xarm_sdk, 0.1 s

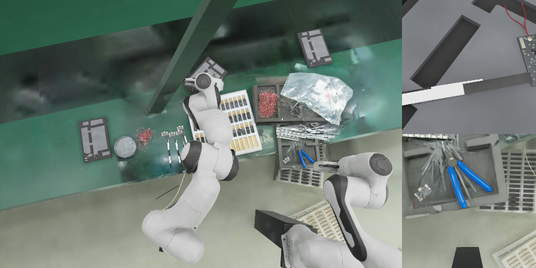R 328 -311 317, -1 -1 -100, 0 -100 1, 78. L 749 268 39, 33 0 -94, -1 -100 0, 37. Camera 203 229 1365, 20 2 -98, 12 -99 1
right.set_servo_cartesian([328.4, -311.1, 317.1, 179.3, 0.4, 0.0])
right.set_gripper_position(849)
left.set_servo_cartesian([748.6, 267.6, 39.1, -179.9, -19.4, -0.4])
left.set_gripper_position(400)

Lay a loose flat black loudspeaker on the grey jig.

right.set_gripper_position(850)
left.set_servo_cartesian([752.1, 271.1, 37.8, -180.1, -20.0, 0.0])
left.set_gripper_position(333)
